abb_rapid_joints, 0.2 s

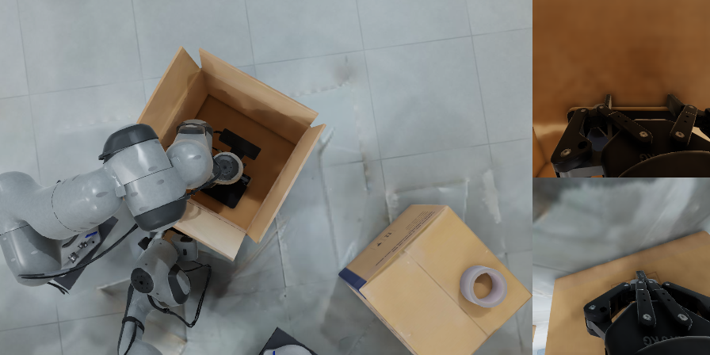R joints -37 -83 134 -119 68 165 71, 209 122 69, 61 5 -79, 18 96 20, 0. L joints -36 53 4 -128 23 184 120, 372 98 8, 3 0 -100, 7 -100 0, 88. Camera 317 3 1751, 6 -1 -100, 56 -83 4
T_ROB_R: MoveAbsJ [-37.2,-83.1,134.2,-118.6,68.4,164.8,70.5], vmax, fine, tool0;
T_ROB_R: g_MoveTo 0.0;
T_ROB_L: MoveAbsJ [-36.4,53.5,3.7,-128.3,23.1,183.7,119.6], vmax, fine, tool0;
T_ROB_L: g_MoveTo 87.6;

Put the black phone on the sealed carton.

T_ROB_L: MoveAbsJ [-35.4,53.0,2.8,-128.8,23.4,182.7,119.7], vmax, fine, tool0;
